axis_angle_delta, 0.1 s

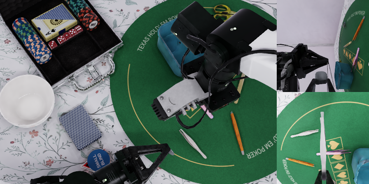R 263 -159 130, -4 4 -100, 88 47 -2, 6. L 155 -79 137, 50 -87 0, 0 0 -100, 17. Camera -16 6 879, 36 -5 -93, -1 -100 5

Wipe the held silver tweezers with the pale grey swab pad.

right position: 2.7 0.6 -0.6; rotation: -0.02 -0.03 -1.00 15.5; gripper: 0.3
left position: 0.0 0.0 0.0; rotation: -0.97 -0.24 0.03 0.1; gripper: 1.5
